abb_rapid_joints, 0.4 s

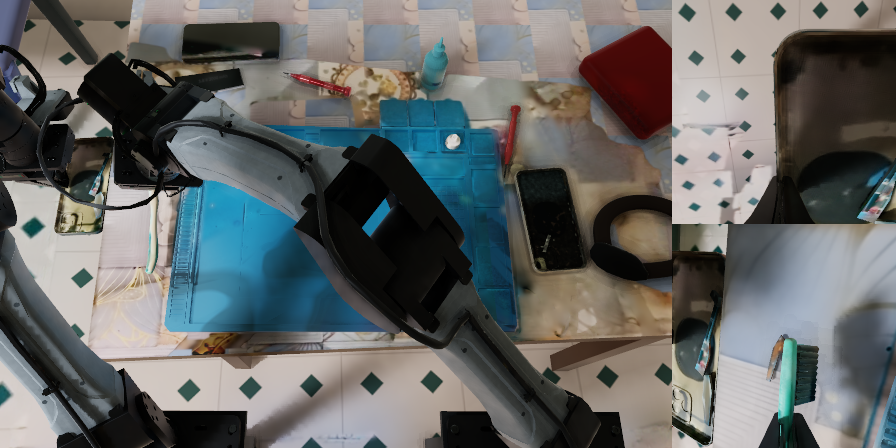R joints 53 141 117 -38 -5 49, 341 258 35, 22 43 -88, 15 -90 -40, 6. L joints 28 127 89 -56 2 27, 351 399 -4, -4 -6 -100, 2 -100 6, 2. Camera 0 8 717, 37 0 -93, 0 -100 0
T_ROB_R: MoveAbsJ [53.4,140.7,117.0,-38.1,-4.7,48.5], vmax, fine, tool0;
T_ROB_R: g_MoveTo 5.6;
T_ROB_L: MoveAbsJ [27.9,126.6,89.1,-56.2,2.0,26.7], vmax, fine, tool0;
T_ROB_L: g_MoveTo 1.8;

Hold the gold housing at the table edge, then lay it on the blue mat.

T_ROB_R: g_MoveTo 0.0;
T_ROB_L: MoveAbsJ [26.6,126.1,88.3,-54.8,1.0,24.8], vmax, fine, tool0;
T_ROB_L: g_MoveTo 0.0;
